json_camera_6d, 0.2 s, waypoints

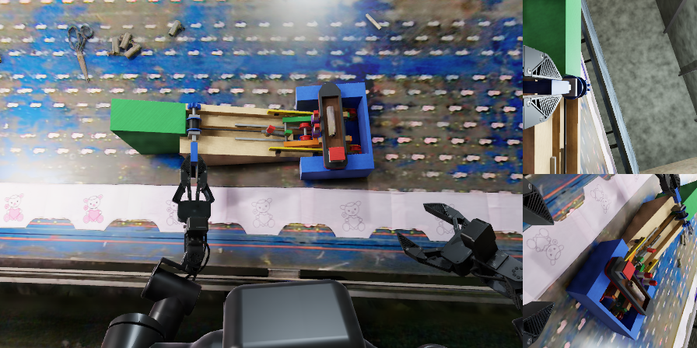R 337 105 880, -49 -37 79, 72 -69 12, 85. L -174 -37 999, -4 -97 25, 97 3 25, 17. Camera 1102, -7 -24 -97
{"right": {"position": [0.337, 0.105, 0.880], "rotation": [-0.498, -0.627, -0.599, 0.717, -0.687, 0.123], "gripper": 0.085}, "left": {"position": [-0.174, -0.037, 0.999], "rotation": [0.248, -0.249, -0.936, 0.968, 0.026, 0.250], "gripper": 0.017}}

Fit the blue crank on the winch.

{"right": {"position": [0.337, 0.105, 0.880], "rotation": [-0.497, -0.628, -0.599, 0.717, -0.686, 0.124], "gripper": 0.086}, "left": {"position": [-0.174, -0.041, 1.000], "rotation": [0.250, -0.247, -0.936, 0.967, 0.026, 0.252], "gripper": 0.001}}
